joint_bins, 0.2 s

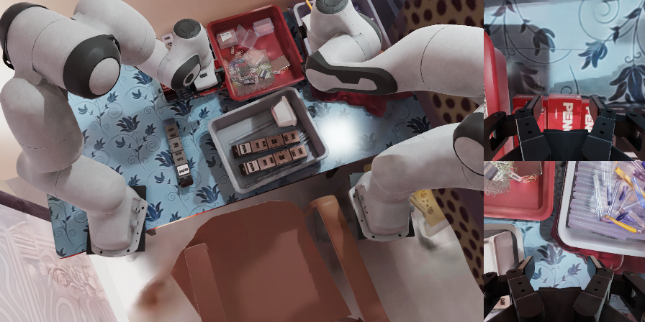R joints 20 -22 12 -158 -7 135 -29, 332 -240 194, 7 -15 -99, 34 -93 16, 66. L joints -26 16 -11 -144 1 163 82, 374 113 46, 1 -7 -100, -27 96 -7, 58. Camera -262 28 1201, 31 -1 -95, -6 -100 -1

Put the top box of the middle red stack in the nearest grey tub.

128 128 128 128 129 128 128 199 128 128 128 128 128 128 128 175
